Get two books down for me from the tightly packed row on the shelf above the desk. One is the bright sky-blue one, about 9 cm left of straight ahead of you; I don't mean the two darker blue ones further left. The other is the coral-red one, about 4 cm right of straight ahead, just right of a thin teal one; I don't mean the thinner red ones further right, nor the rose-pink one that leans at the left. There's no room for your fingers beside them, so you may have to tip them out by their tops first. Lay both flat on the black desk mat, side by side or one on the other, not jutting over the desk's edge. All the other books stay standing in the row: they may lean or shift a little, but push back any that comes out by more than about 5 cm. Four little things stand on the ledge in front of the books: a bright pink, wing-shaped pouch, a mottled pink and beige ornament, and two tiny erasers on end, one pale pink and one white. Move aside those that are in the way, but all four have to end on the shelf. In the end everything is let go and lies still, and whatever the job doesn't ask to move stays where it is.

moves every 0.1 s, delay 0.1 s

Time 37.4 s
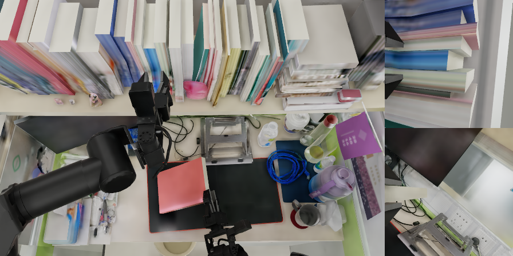C566 R520785312481508598559581505023e594757233 L477665363499518598600494502036e406655263

R516532496498499514490e500504480
R514532496498499514490e500505474
R514532495497500514490
R507521495498500508490
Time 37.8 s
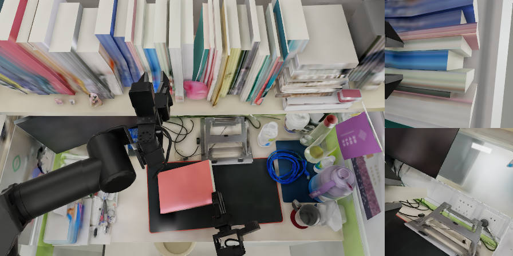C566 R527797312479505598541591504023e594759228 L477665363499518598600494502036e406655263

R504518496498500507490
R504520498498499509490
R504519498498499508490
R502514497499500506490e496503487
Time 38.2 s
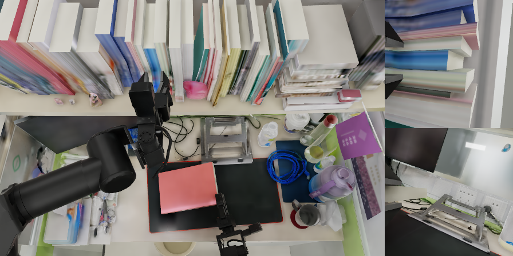C566 R530803312478504598531595503023e594759223 L477665363499518598600494502036e406655263

R501512496499500505490e495503488
R500512496499500505490
R500510497499499504490
R499508497499499503490
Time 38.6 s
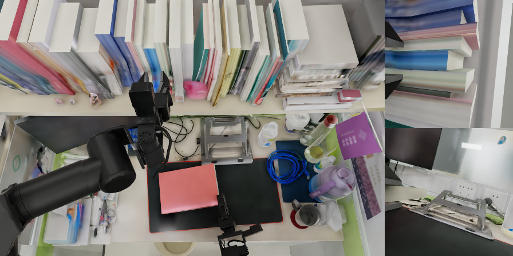C566 R531807312479503598525597503023e593760221 L477665363499518598600494502036e406655263

R499507497499499503490
R498507497499499503490
R499507497499499503490
R499507497499500503490
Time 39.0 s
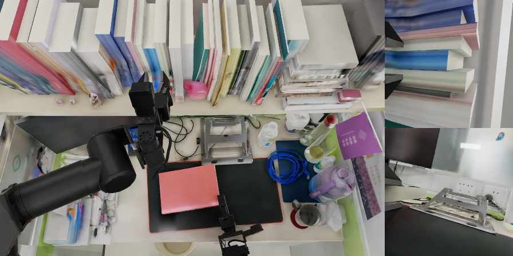C566 R532809313478502598522598502023e592760220 L477665363499518598600494502036e406655263

R498505496
R497503496
R497502497
R497502497
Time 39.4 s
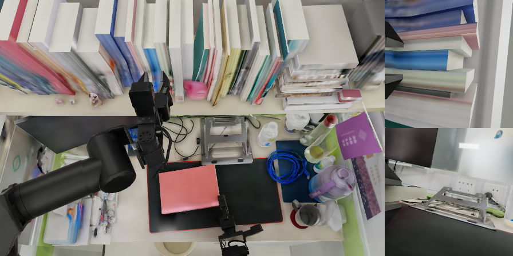C566 R532810312479502598520598502023e592761219 L477665363499518598600494502036e406655263

R497502497
R498502497
R498502498
R498501499
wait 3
R499504499492499499514
R500508499485499497514
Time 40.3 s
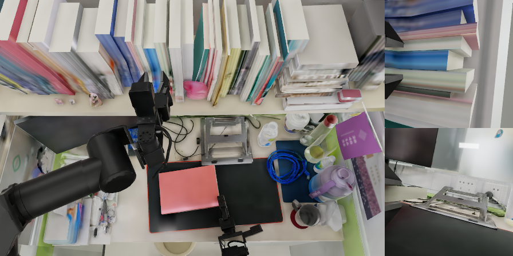C566 R531812311478509597521598496024e593760220 L477665363499518598600494502036e406655263

R503505499484500496511
R505502499484500496500
R507500493487500498500
R512500489491500498500
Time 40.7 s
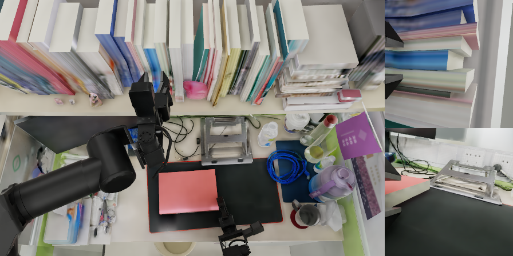C566 R533815309479533592526593473036e599756221 L477665363499518598600494502036e406655263

R517499482496500499500
R519498479e515490481
R515501482e511493483
R517487482
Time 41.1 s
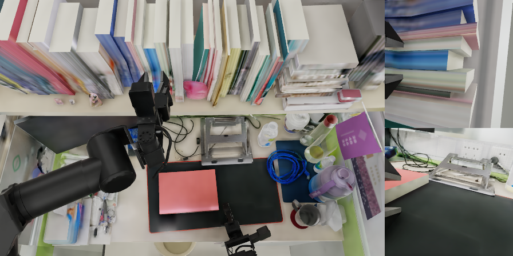C566 R538814302478536591527592470036e606752218 L477665363499518598600494502036e406655263

R520473478
R514482485
R505496494
R502500500
